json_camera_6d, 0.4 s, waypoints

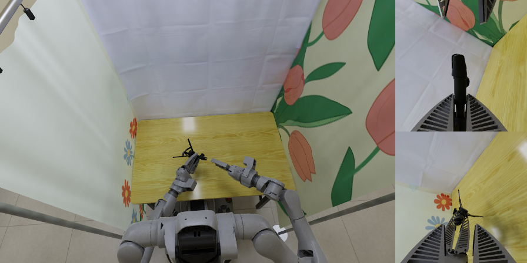R 99 170 1156, -71 -25 66, 50 48 72, 49. L -4 146 1247, 49 -74 46, 43 67 60, 19. Camera 1313, -2 -51 -86
{"right": {"position": [0.099, 0.170, 1.156], "rotation": [0.495, -0.841, 0.219, 0.501, 0.482, 0.719], "gripper": 0.049}, "left": {"position": [-0.004, 0.146, 1.247], "rotation": [0.754, 0.097, -0.650, 0.433, 0.670, 0.603], "gripper": 0.019}}

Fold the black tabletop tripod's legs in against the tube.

{"right": {"position": [0.086, 0.170, 1.162], "rotation": [0.484, -0.827, 0.287, 0.486, 0.526, 0.698], "gripper": 0.050}, "left": {"position": [-0.010, 0.145, 1.247], "rotation": [0.780, 0.148, -0.608, 0.383, 0.656, 0.651], "gripper": 0.000}}
